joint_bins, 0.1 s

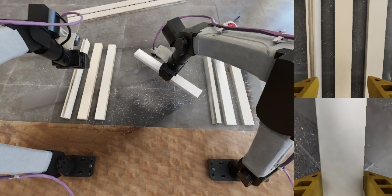R joints 30 121 92 -47 -6 -21, 384 -68 71, 14 21 -97, 78 -62 -2, 40. L joints -1 98 72 -45 0 -1, 381 301 132, 33 -1 -94, 0 -100 1, 53. Camera 67 6 578, 36 2 -93, 2 -100 -2

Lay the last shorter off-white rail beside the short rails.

125 120 115 132 131 140 65 128 128 128 128 128 128 144
